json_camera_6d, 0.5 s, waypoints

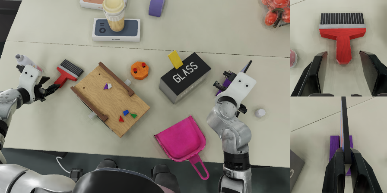R 276 -33 676, 50 -51 70, 82 54 -19, 6. L -312 -51 747, 43 -40 81, 84 52 -19, 41. Camera 728, 0 -35 -94
{"right": {"position": [0.276, -0.033, 0.676], "rotation": [0.279, -0.672, -0.686, 0.822, 0.537, -0.192], "gripper": 0.006}, "left": {"position": [-0.312, -0.051, 0.747], "rotation": [0.340, -0.757, -0.558, 0.835, 0.516, -0.191], "gripper": 0.041}}

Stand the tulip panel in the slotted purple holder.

{"right": {"position": [0.276, -0.033, 0.677], "rotation": [0.281, -0.674, -0.683, 0.822, 0.536, -0.191], "gripper": 0.038}, "left": {"position": [-0.311, -0.051, 0.747], "rotation": [0.341, -0.751, -0.566, 0.832, 0.521, -0.190], "gripper": 0.042}}
